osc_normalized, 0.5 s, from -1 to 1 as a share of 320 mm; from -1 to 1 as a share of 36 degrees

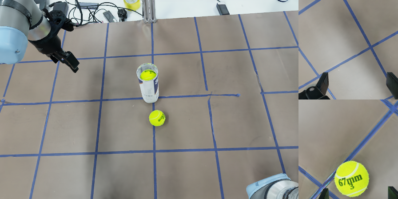R 234 -695 87, 0 0 -100, -68 73 0, 87. L 587 299 233, 0 -1 -100, -49 -87 0, 87. Camera 187 -29 799, 41 5 -91, -2 -100 -6

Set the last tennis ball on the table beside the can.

[0.009, -0.013, -0.077, 0.000, 0.000, 0.000, -1.00, 0.000, 0.000, 0.000, 0.000, 0.000, 0.000, -1.00]
